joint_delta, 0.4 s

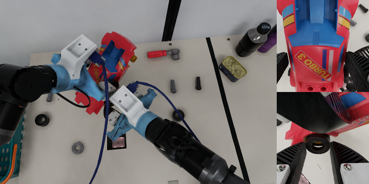R joints 42 85 -59 -3 16 2, 337 11 179, 59 52 -62, 66 -75 -1, 39. L joints -26 101 -101 -16 62 26, 410 42 228, 39 -43 -81, -73 -68 1, 94. Camera 169 -44 723, 33 -3 -94, -11 -99 -1

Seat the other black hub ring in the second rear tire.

R500507499498500500487 L497499502501500497460
